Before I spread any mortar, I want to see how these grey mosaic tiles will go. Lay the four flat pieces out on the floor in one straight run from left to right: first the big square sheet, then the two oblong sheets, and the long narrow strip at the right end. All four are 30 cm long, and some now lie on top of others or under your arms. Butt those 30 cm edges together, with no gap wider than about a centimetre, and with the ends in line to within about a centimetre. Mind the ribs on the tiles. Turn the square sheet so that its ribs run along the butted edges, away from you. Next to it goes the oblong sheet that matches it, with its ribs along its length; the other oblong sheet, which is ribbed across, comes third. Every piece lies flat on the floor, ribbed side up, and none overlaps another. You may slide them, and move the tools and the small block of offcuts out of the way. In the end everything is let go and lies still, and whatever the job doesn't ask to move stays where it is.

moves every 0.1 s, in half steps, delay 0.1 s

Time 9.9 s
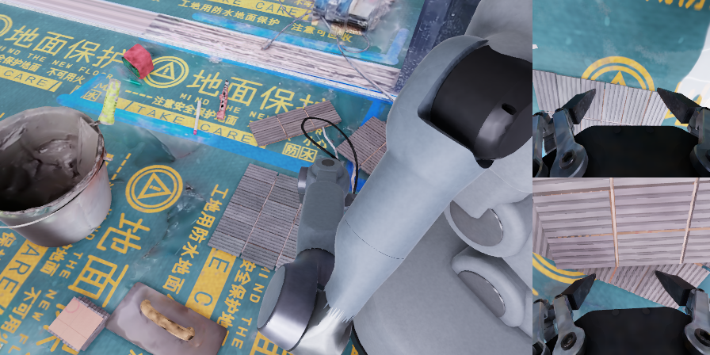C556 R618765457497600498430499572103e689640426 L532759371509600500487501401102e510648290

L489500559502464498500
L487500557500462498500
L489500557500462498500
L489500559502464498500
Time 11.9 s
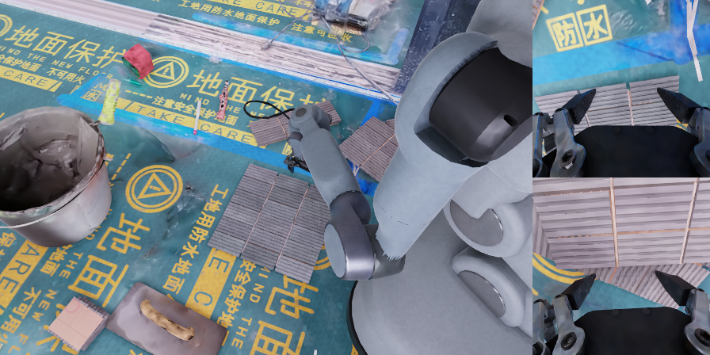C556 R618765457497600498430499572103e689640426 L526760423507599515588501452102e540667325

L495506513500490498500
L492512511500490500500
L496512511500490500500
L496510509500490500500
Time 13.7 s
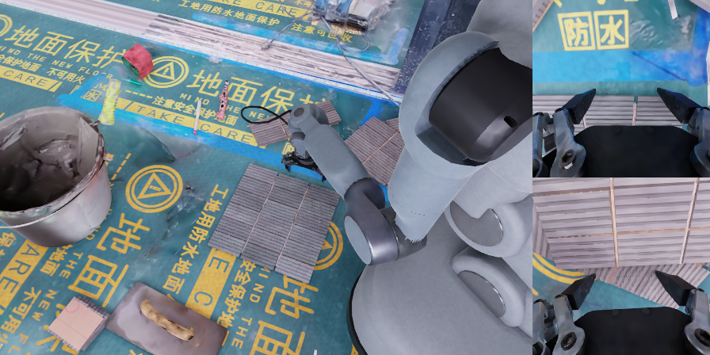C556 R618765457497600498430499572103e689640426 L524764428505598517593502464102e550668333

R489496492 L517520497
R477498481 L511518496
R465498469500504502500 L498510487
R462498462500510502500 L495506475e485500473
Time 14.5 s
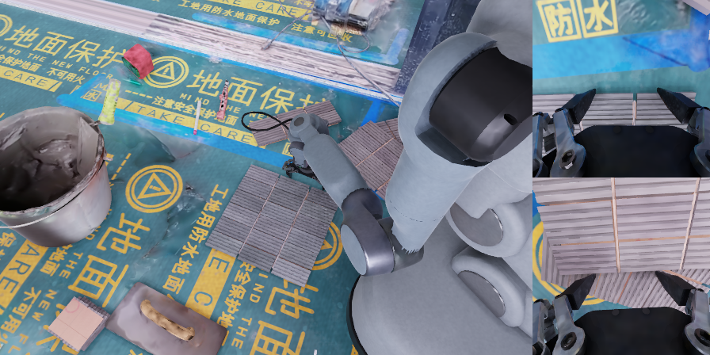C556 R609765446497600498437500578103e686645421 L526767419507599515589501454102e546668325

R449498456499506504500 L507506434495522503500
R449498460499504504500e478530467 L507504434495522503500
R446496461499504504500e474532465 L507504434496522501500
R444496461497504504500 L502504435496524501500
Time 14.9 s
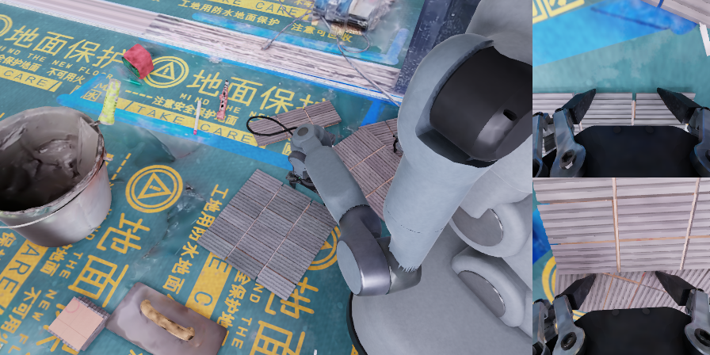C556 R601765437496600497440500580103e682650417 L527767408508599512580501441102e543666316

R446496465 L501504433495524503500
R445498467499502504500 L498504435495522503500
R443498467e467530461 L498504435496522501500
R445496469e462532454 L494504434496524501500
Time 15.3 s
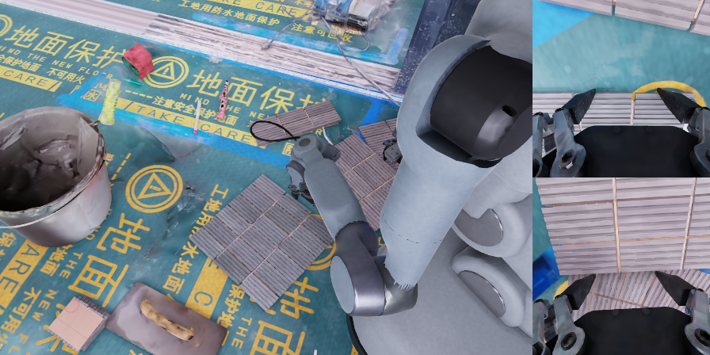C556 R591765431495600497441499581103e676655412 L526767397508599509570501428102e539664306

R444496465 L492504433495524503500
R447498469497502504500 L490504435495522503500
R446498471 L483504442495518503500
R446496471e460526454 L474504446495512503500
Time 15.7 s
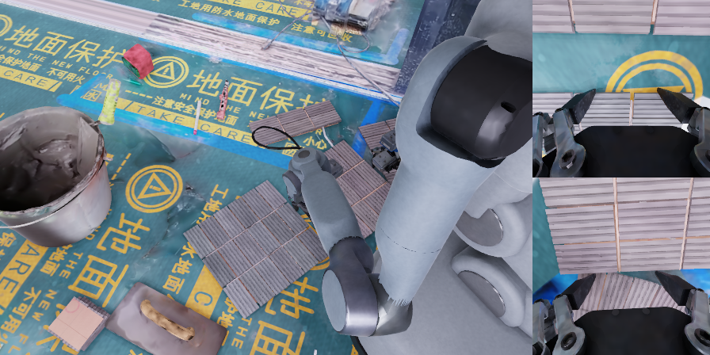C556 R582765423494600496442500581103e670660406 L524767386507600506558501418102e535661299

R468494486e475520448 L486500469495506503500
R493492497 L502498488
R496476542502506500500 L512464500
R477458565502508500500e476506510 L514432503
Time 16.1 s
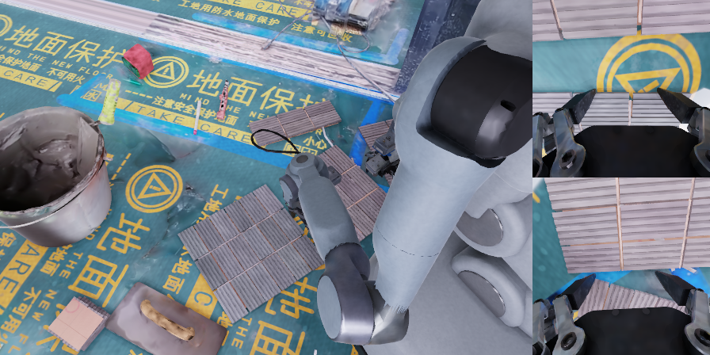C556 R579764421495600494442502582103e665663401 L522765382505600504556500417102e532659296

R466470571504508501500e462512505 L507450505
R469492553504506501500 L504484501e487494493
R483504537 L503502493e489496496
R487504534502504500500 L503502494
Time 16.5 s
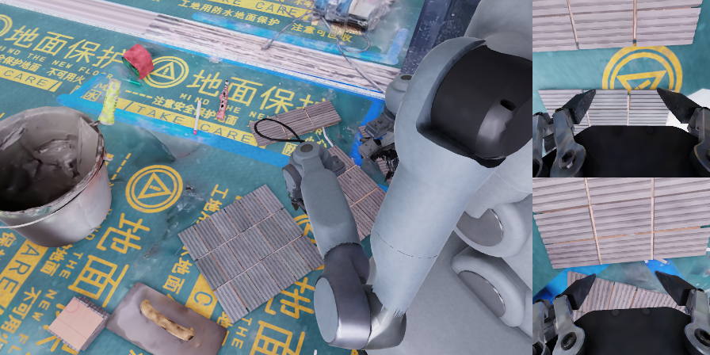C556 R575761431495600496445500584103e660664402 L523759383505600504556501417102e531658294

R488500530e478506496
R490500522502504500500e479506492
R490500519
R492502519
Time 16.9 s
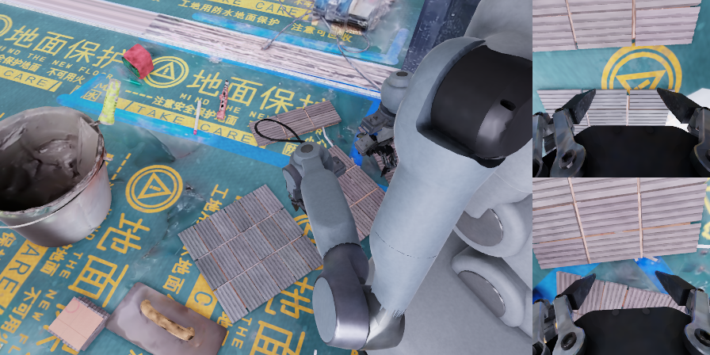C556 R573762435495600497447500585103e657665402 L523759383505600504556501417102e530658294

R489500524502504500500
R488498520
R491498515
R494498511
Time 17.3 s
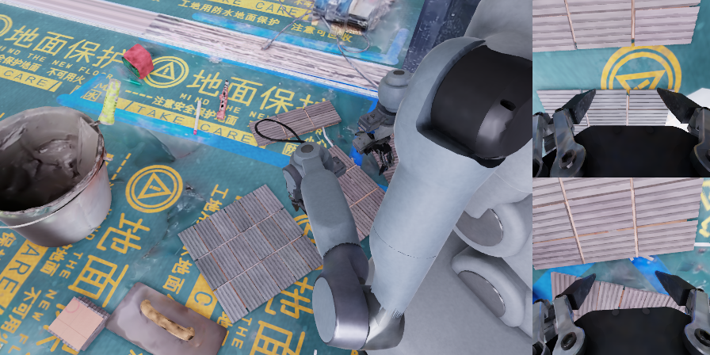C556 R572762438496600497448500585103e655665403 L523759383505600504556500417102e530658294

R494498509
R494496509
R495496507
R495496505
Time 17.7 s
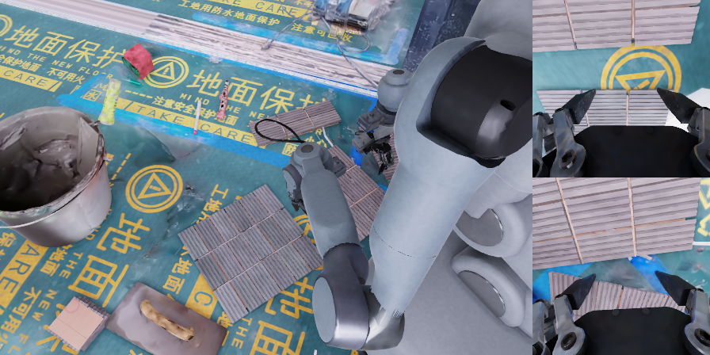C556 R572762438496600498448500586103e655665403 L523759383505600504556500417102e530658294

R497498504
hold
hold
hold
